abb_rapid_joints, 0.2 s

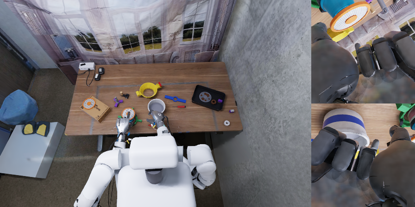R joints -78 -18 -45 -133 -73 -48 18, 383 35 109, 21 42 -88, -93 35 -5, 32, tips -51 -146 231, -49 -187 232, -17 -148 130, 6 -146 128, 25 -145 122. L joints 103 32 15 -129 84 27 20, 372 184 127, 61 10 -78, 76 20 62, 72, tips -88 126 220, -90 211 218, -37 148 124, -17 150 123, 3 155 118. Camera -130 -5 1335, 46 -2 -89, -5 -100 -1
T_ROB_R: MoveAbsJ [-77.6,-18.1,-44.6,-132.6,-73.4,-47.6,17.8], vmax, fine, tool0;
T_ROB_R: g_MoveTo 32.3;
T_ROB_R: Set_thumb [-51.1,-146.4,230.5];
T_ROB_R: Set_index [-49.1,-187.4,232.4];
T_ROB_R: Set_middle [-17.3,-147.5,129.9];
T_ROB_R: Set_ring [6.2,-146.5,127.8];
T_ROB_R: Set_little [25.0,-145.1,122.1];
T_ROB_L: MoveAbsJ [103.4,32.4,15.3,-129.1,83.8,26.6,20.4], vmax, fine, tool0;
T_ROB_L: g_MoveTo 72.1;
T_ROB_L: Set_thumb [-88.2,125.8,219.6];
T_ROB_L: Set_index [-90.1,211.3,218.4];
T_ROB_L: Set_middle [-36.6,148.3,124.4];
T_ROB_L: Set_ring [-17.0,150.2,123.4];
T_ROB_L: Set_little [2.7,154.8,118.0];

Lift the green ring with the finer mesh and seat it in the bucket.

T_ROB_R: MoveAbsJ [-76.5,-16.5,-43.7,-127.2,-66.4,-42.4,12.1], vmax, fine, tool0;
T_ROB_R: g_MoveTo 34.6;
T_ROB_R: Set_thumb [-51.1,-146.5,230.5];
T_ROB_R: Set_index [-48.9,-186.8,232.3];
T_ROB_R: Set_middle [-17.3,-147.6,129.8];
T_ROB_R: Set_ring [6.2,-146.3,127.9];
T_ROB_L: MoveAbsJ [103.4,37.1,10.3,-134.3,78.9,23.1,10.9], vmax, fine, tool0;
T_ROB_L: g_MoveTo 74.8;
T_ROB_L: Set_thumb [-88.0,126.3,219.6];
T_ROB_L: Set_index [-89.9,210.7,218.5];
T_ROB_L: Set_middle [-36.6,148.2,124.5];
